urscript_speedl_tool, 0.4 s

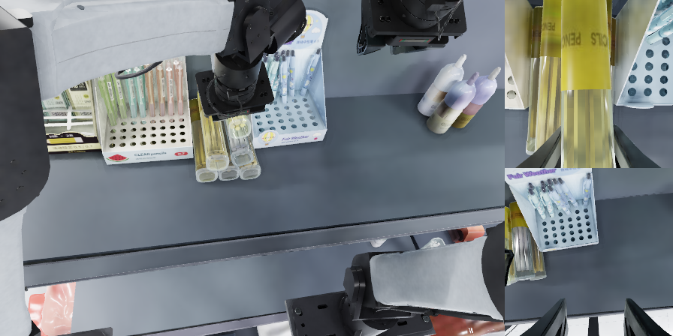R 183 268 389, -4 90 44, 100 0 8, 43. L 1 429 415, -2 92 38, 96 -9 26, 33. Camera 546, 6 82 57, 100 -8 0

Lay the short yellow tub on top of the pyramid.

speedl(in_tool([-0.001, -0.001, 0.000, 0.01, -0.01, 0.00]), a=5) # right
rq_move(146) # right
speedl(in_tool([-0.008, -0.002, 0.031, 0.01, 0.05, 0.13]), a=5) # left
rq_move(255) # left
